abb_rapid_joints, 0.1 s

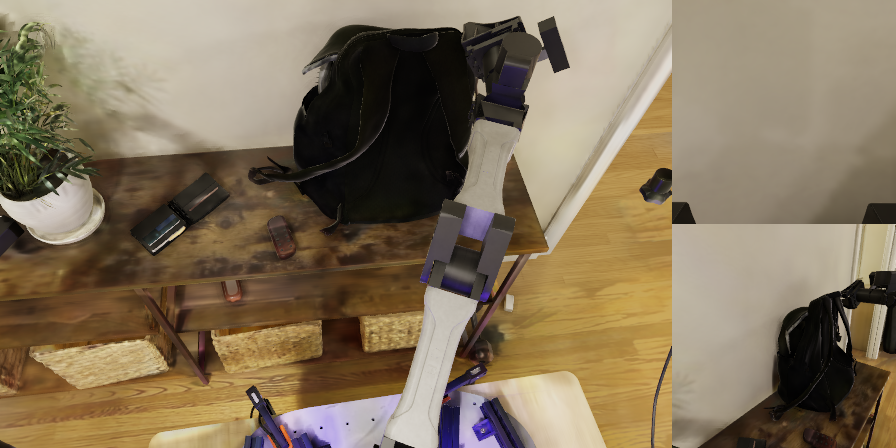R joints -28 158 150 8 -15 57, 691 -283 378, 97 -23 0, -12 -53 -84, 33. Camera -70 93 999, 54 -9 -84, -16 -99 1
MoveAbsJ [-28.5,157.6,150.1,7.6,-15.5,57.4], vmax, fine, tool0;
g_MoveTo 33.5;

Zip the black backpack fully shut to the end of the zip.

MoveAbsJ [-28.5,157.7,150.3,7.7,-15.6,57.3], vmax, fine, tool0;
g_MoveTo 34.0;
